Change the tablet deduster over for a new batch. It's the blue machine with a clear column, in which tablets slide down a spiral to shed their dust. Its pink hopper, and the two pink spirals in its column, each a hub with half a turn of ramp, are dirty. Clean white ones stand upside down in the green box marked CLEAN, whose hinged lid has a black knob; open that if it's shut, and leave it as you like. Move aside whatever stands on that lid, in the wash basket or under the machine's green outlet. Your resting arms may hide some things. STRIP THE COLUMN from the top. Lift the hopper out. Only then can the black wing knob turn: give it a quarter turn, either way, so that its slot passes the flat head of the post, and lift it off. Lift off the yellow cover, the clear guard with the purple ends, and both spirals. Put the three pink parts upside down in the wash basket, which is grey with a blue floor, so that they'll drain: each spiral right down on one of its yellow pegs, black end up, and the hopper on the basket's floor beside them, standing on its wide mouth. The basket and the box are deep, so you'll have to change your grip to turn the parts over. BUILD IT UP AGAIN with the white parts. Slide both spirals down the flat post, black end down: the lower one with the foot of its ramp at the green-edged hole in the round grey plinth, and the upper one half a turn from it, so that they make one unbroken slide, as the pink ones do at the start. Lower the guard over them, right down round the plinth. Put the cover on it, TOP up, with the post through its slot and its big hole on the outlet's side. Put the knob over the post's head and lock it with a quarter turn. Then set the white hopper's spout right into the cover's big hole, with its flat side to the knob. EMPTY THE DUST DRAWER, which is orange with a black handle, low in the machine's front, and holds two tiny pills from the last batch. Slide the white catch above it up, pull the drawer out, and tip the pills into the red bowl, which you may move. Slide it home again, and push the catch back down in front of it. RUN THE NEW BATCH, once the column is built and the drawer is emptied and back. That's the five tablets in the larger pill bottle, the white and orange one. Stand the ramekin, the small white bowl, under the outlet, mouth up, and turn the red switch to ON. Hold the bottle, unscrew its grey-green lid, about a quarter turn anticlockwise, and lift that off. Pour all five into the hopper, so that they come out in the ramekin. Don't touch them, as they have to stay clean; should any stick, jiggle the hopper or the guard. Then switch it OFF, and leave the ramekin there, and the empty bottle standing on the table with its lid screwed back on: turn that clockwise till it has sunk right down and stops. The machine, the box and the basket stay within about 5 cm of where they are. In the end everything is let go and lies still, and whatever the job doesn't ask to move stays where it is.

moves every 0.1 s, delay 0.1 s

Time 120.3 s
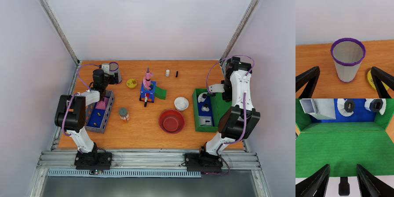C559 R609691370527596500508497600049 L440703426510537592599500489091

R424483487523519490519
R424484479531525489500
R428487478537529491500
R431488486543532494500
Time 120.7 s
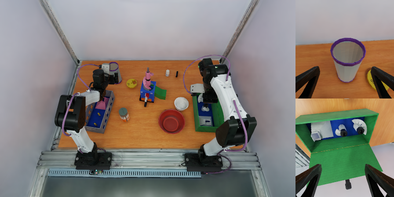C559 R583686368535592516513478597074 L440703426510537592599500489091

R432490496547533501500
R432490502551533506500
R434488507554532513500
R435489512554530517500
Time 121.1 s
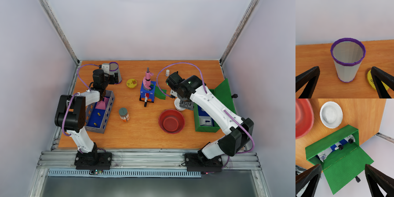C559 R557682364540581543530444577074 L440703426510537592599500489091

R437488517553527523500
R439485520554525528500
R440480523553522534500
R440476525552519539500
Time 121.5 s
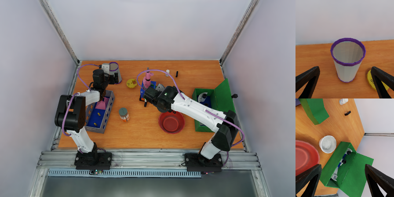C559 R536683366539564566554426541074 L440703426510537592599500489091

R441473528550516543500
R443471529548514546500
R448471529544512546500
R453475528539510545500
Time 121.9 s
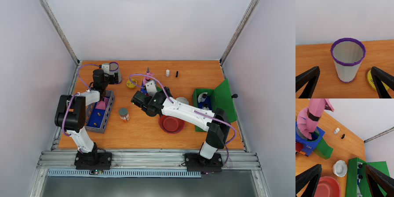C559 R519680374528547584581442505074 L440703426510537592599500489091

R460481525534508542500
R464484524530507541500
R471488520525506535500
R477491517520505530500
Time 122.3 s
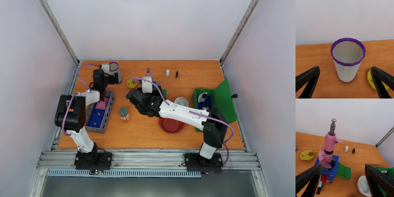C559 R507677382518531593597477489074 L440703426510537592599500489091

R487494510514504520500
R496496504510504513500
R502497501507504507500
R505499499505504504500
